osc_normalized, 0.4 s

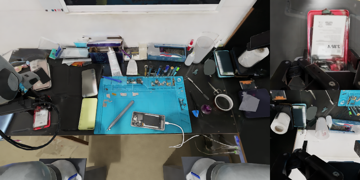R 347 -366 389, 45 -2 -89, 0 100 -3, 88. L 286 449 9, -25 -6 -97, -21 98 0, 77. Camera 73 -5 711, 42 0 -91, -1 -100 0

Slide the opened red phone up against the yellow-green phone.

[0.000, 0.000, 0.000, 0.000, 0.000, 0.000, -1.00, -0.014, -0.285, -0.003, -0.005, -0.001, -0.117, -0.41]
